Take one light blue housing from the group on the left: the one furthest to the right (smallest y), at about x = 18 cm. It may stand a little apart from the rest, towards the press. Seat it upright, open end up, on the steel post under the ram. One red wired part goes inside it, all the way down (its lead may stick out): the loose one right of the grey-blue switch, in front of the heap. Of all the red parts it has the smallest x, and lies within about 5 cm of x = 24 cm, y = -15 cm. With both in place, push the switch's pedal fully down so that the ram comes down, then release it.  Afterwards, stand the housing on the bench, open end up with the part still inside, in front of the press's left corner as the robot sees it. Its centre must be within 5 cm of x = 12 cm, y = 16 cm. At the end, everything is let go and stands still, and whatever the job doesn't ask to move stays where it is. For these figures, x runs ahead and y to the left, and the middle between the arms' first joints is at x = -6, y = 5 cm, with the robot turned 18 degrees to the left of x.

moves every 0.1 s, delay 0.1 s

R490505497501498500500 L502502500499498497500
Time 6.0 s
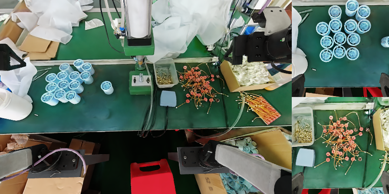C566 R573571317500587550600498503090 L395574311500590544600498504090

R479510493501497501500 L504504499497496494500
R469514489503495501500 L507506499495493491500
R463513488505495501500 L510508498494492488500
R464512489506496501500 L512507496493491487500
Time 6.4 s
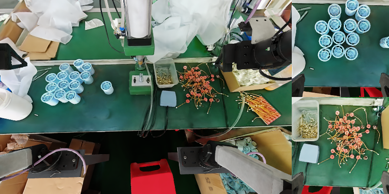C566 R564577314496587549599499511090 L396576311502591541599494509090

R464512491506497501495 L513505495494490486500
R465513493506498502495 L514505495493490485500
R465513493506499502500 L514505495493490485500
R478507497506501502500 L511503496495492488500
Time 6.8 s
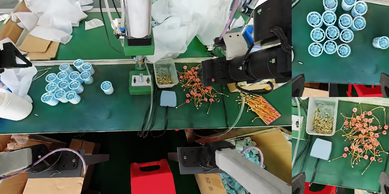C566 R550583309490586550598499520085 L399578311509593537597484518090

R478506497506502502500 L511503495495492488500
R474508497507501502500 L511503495494491487500
R465513493506498502500 L512505494493490486500
R476508496505501502500 L510505495494492488500
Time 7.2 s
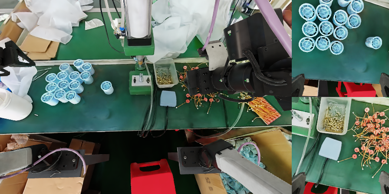C566 R540587305486584552596499526085 L401579311515593534593476526090

R477507499506502502495 L511505495494492488500
R474508500507502502495 L512506494493492487500
R465513496507499502500 L513509493491491485500
R476508500506501503500 L510509493492492487500
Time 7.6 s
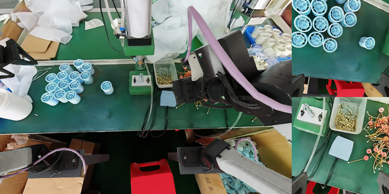C566 R531592302484583553595499531081 L403580311520592533589468534090

R475507504506502503500 L510509492491492487500
R471509505506502503500 L511508492491492487500
R462515503506499503500 L513509493491492486500
R472511503505500503500 L511508493492493488500
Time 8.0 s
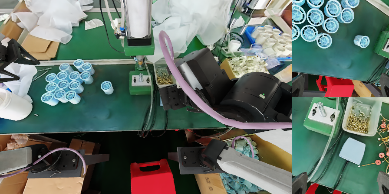C566 R521597300480582554594499535081 L405581311527591531583462541090

R473509507506501503500 L510507493493494489500
R469508509507501504500 L509505493494495490500
R460514507506499503500 L509506493493495491500
R470511506505500503500 L507505494494496492500
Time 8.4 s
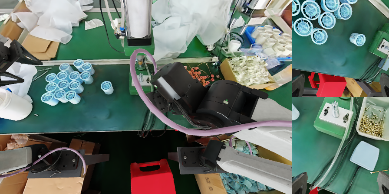C566 R511602300478580555592499539081 L406582311531590529578458546090

R470509509505500504495 L506504494495497494500
R468508512506500504495 L505504494495498495500
R460514512506498503500 L505504494496499495500
R469510510505498503500 L504503494496499496500
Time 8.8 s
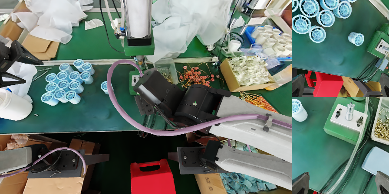C566 R502608302476579556591498542077 L407583311533590529576457548090

R468508512506499504500 L504503495496499496500
R466507515506499505500 L503502496497500498500
R459513516506497503500 L502501497
R468507513505498503500 L501500498
